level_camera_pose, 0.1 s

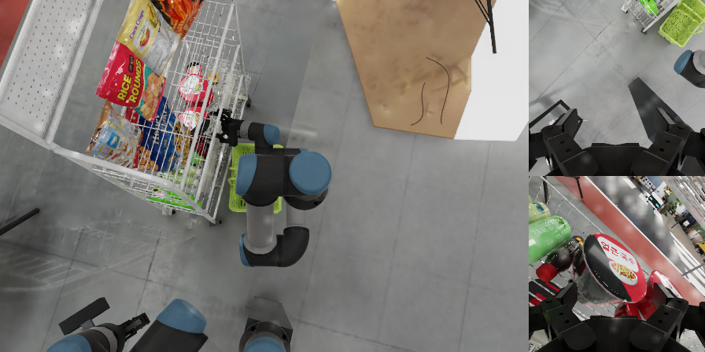R -220 1659 579, -88 37 28, -3 -65 76, 85. L -318 1001 -152, 0 100 0, 84 0 54, 85. Camera 1297, 0 98 21, 100 0 0
R445915395412537528497435576085 L420750212500600500584500554085

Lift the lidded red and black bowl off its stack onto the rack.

R447917394412538528488424564085
